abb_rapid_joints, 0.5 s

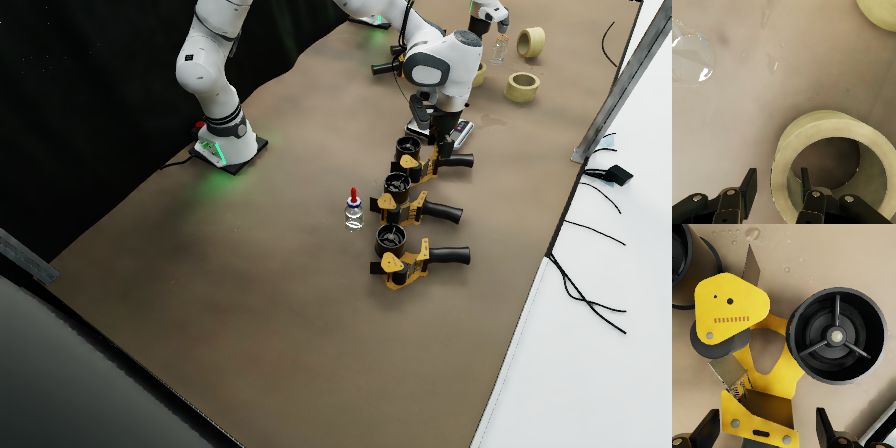R joints 33 36 -11 -99 8 131 158, 598 -274 63, -6 -5 -100, -64 77 0, 81. L joints -17 23 -9 -124 9 146 -53, 506 284 57, -1 1 -100, 35 -94 -1, 40. Camera 851 -1134 867, -37 48 -80, 84 54 -6
T_ROB_R: MoveAbsJ [33.3,36.3,-10.8,-99.3,7.6,130.5,158.4], vmax, fine, tool0;
T_ROB_R: g_MoveTo 80.9;
T_ROB_L: MoveAbsJ [-17.3,23.1,-9.0,-124.4,8.8,146.5,-53.1], vmax, fine, tool0;
T_ROB_L: g_MoveTo 40.4;

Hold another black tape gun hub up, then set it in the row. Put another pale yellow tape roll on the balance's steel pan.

T_ROB_R: MoveAbsJ [37.2,37.0,-15.5,-99.4,11.4,130.9,156.4], vmax, fine, tool0;
T_ROB_R: g_MoveTo 19.0;
T_ROB_L: MoveAbsJ [-17.3,23.5,-9.0,-124.4,8.8,147.1,-53.0], vmax, fine, tool0;
T_ROB_L: g_MoveTo 0.5;
